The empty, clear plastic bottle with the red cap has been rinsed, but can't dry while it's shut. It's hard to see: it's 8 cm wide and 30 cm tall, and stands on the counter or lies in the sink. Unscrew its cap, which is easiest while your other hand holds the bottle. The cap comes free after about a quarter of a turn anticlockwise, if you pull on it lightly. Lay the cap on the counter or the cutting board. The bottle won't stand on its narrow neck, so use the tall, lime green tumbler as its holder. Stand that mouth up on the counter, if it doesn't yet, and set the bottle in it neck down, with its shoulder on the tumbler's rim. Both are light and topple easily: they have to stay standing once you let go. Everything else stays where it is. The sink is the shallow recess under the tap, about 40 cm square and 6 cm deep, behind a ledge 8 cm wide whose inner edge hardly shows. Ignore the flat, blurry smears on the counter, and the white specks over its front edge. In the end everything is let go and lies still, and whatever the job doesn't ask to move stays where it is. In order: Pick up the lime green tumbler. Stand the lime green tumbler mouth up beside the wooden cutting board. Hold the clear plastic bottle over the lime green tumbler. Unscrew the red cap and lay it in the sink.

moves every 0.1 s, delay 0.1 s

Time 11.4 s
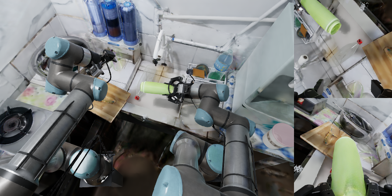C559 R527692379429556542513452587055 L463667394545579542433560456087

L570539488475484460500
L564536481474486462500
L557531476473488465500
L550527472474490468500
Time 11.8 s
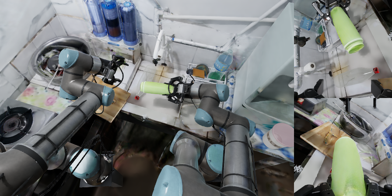C559 R527692379429556542513452587055 L477676392562571534458567438087

L543523470475492472500
L536519470477494476500
L529515472479496480500
L522511476483497484500
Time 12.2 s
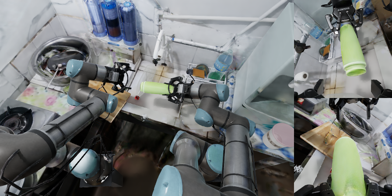C559 R527692379429556542513452587055 L489682384577559524481558421087

L515508482487498489500
L509505488492499493500
L505503493495500496500
L503502496497500498500
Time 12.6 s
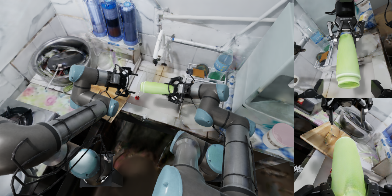C559 R527692379429556542513452587055 L492683380581555520486551415087

L501501498
hold
hold
hold
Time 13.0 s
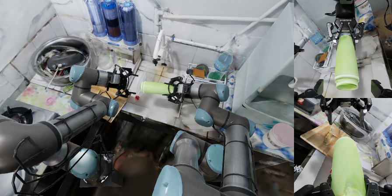C559 R527692379429556542513452587055 L493684380582554519487550414087

hold
L505504501
L510507502
L513509502
L516510503
L518511504
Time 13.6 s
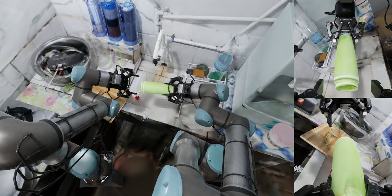C559 R527692379429556542513452587055 L494685380582554519487549414087

L519512504
L520513505
L515510504
L516510504
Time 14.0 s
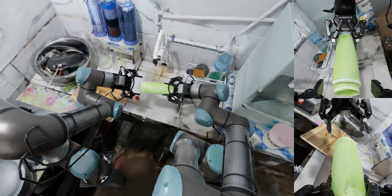C559 R527692379429556542513452587055 L499688381582554519487549414087

L516510504
L518511504
L515509504
L516510504
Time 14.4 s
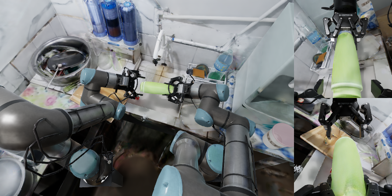C559 R527692379429556542513452587055 L503691381582554519487549414087

L517510505
L517509505
L516509505
L516508505
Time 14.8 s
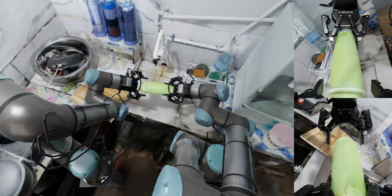C559 R527692379429556542513452587055 L507693382582554519487549414087

L512506504
L508503503
L505501502501500500460
L503500501501500500460
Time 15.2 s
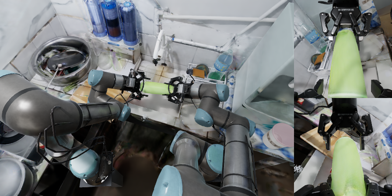C559 R527692379429556542513452587055 L509695383582554519487549414087

L502499501501500500460
hold
L501499501500500500460
L501500500500500499460
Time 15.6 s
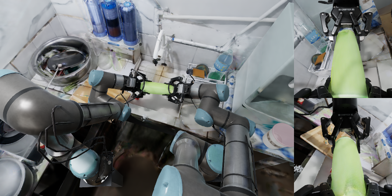C559 R527692379429557542513452587055 L509695383582554519487550414061

L501500500500500499460
L500500499500500499460
L500499499
hold
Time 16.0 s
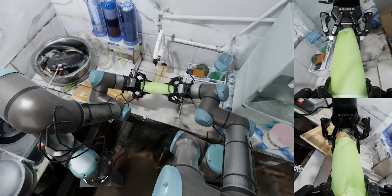C559 R527692379429556542513452587055 L510695383582554519488550414061

hold
hold
R500500500500500500533
R500500500500500500533
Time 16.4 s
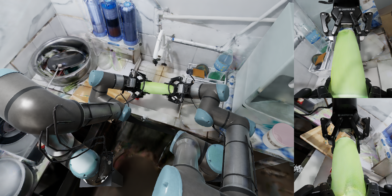C559 R527692379429556542513452587055 L510695383582554519488550414061

R500500500500500500533
R500500500500500500533
R500500500500500500529
R500500500500500500514
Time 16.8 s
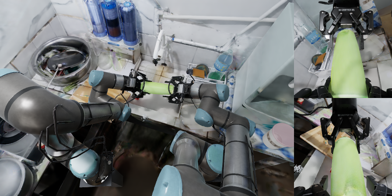C559 R527692379429556542513452587081 L510695383582554519488550414061

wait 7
R504497498
R508494496
R512490493
R514488492
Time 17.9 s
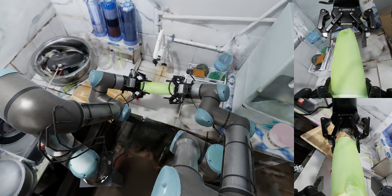C559 R528691378429556542513452587087 L510695383582554519488550414061

R515487492
R514488492
R513489493
R512490493
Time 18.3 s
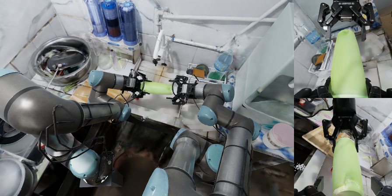C559 R532689376429556542513452587087 L510695383582554519488550414061

R511491494
R511491494
R510492494
R509493495
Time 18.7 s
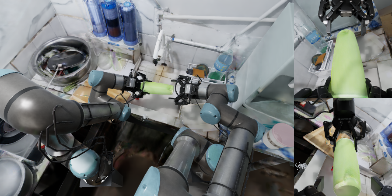C559 R534687375429556542514452587087 L510695383582554519488550414061

R507494496
R506495496
R506495497
R506495497
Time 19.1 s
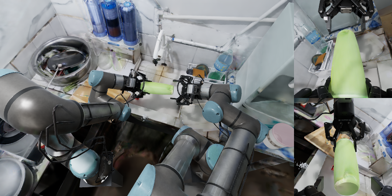C559 R536685374429556542514452587087 L510695383582554519488550414061

R506496497
R505496497
R505496497
R504497498
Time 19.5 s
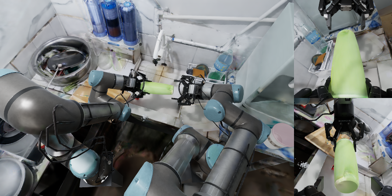C559 R537684373429556542514452587087 L510695383582554519488550414061

R504497498
R503497498
R503497498
R503497498
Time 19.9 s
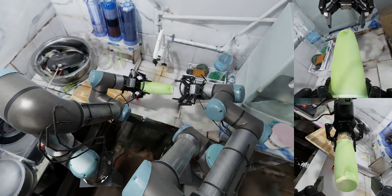C559 R538684372429556542514452587087 L510695383582554519488550414061

R503497498
R504497498
R504497498
R504497499
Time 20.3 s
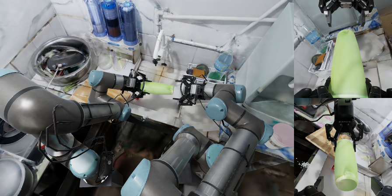C559 R539683372429556542514452587087 L510695383582554519488550414061

R503498499
R503498499
R502499499
R501499499
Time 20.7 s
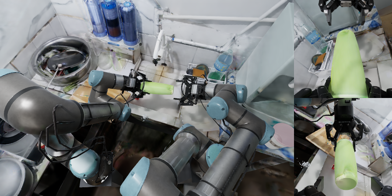C559 R539682372429556542514452587087 L510695383582554519488550414061

hold
hold
hold
L499501502501500501490
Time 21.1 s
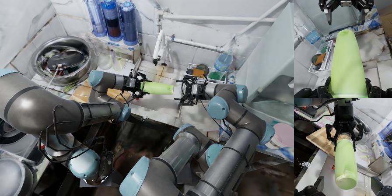C559 R539682371429556542514452587087 L510695383582554519488550414061

L497502508503500502490
L494504517507500505490
L489507528512499508490
L483510540517499512490
L476512551522499516490
